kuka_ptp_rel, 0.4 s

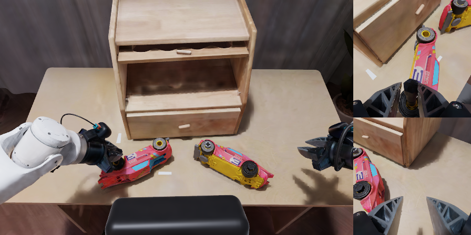R joints -73 27 35 -115 82 -1 23, 362 -373 191, 58 41 -71, 57 -82 -1, 32. L joints 57 -13 -39 -124 -60 45 -13, 377 161 150, 36 -46 -81, -79 -61 -1, 19. Camera -4 2 853, 58 -2 -81, -2 -100 1

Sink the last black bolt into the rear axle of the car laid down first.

R: GRIP(32.3)
L: PTP_REL {A1 7.56, A2 8.56, A3 2.25, A4 -0.02, A5 -0.40, A6 -22.80, A7 0.44}
L: GRIP(0.0)
